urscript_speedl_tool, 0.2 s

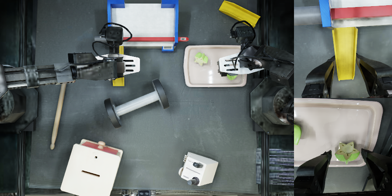R 306 827 119, 0 100 0, 100 0 6, 60. L -90 823 137, 0 97 25, 100 0 0, 40. Camera 854, 1 100 3, 100 -1 0

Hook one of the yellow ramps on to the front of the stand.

speedl(in_tool([0.000, 0.000, 0.000, 0.00, 0.00, 0.00]), a=5) # right
rq_move(0) # right
speedl(in_tool([-0.004, 0.006, 0.018, 0.00, 0.03, -0.02]), a=5) # left
rq_move(136) # left
